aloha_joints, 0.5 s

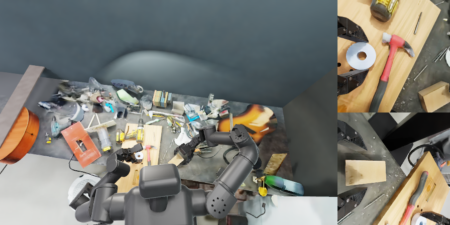R joints -100 -46 146 -102 -31 -19 37, 266 -115 56, -38 49 -79, 79 62 0, 84. L joints 5 41 -28 -139 -37 71 -73, 295 168 51, 15 -35 -93, -92 -39 0, 63. Camera 32 -40 1308, 44 -1 -90, -3 -100 0
[0.092, 0.716, -0.493, -2.418, -0.653, 1.236, -1.274, 0.59, -1.748, -0.805, 2.549, -1.787, -0.533, -0.324, 0.649, 0.78]

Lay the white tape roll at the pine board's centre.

[0.113, 0.697, -0.486, -2.400, -0.671, 1.211, -1.274, 0.39, -1.748, -0.805, 2.550, -1.787, -0.533, -0.324, 0.649, 0.78]
